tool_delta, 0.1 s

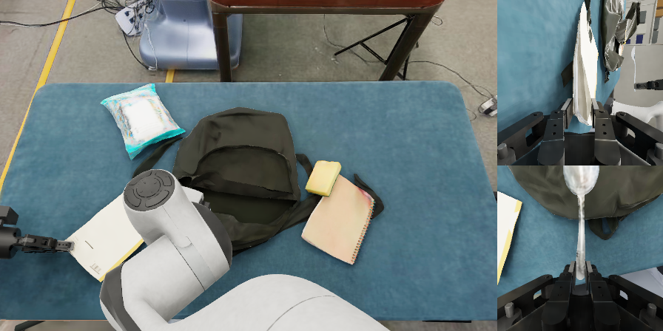R -153 716 81, -5 99 -16, 96 0 -28, 12. L -473 801 118, 92 39 -1, 39 -92 2, 23. Camera 851, -1 92 39, 100 1 0

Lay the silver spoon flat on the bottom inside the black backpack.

R504496511500500499488 L503500499500501500477
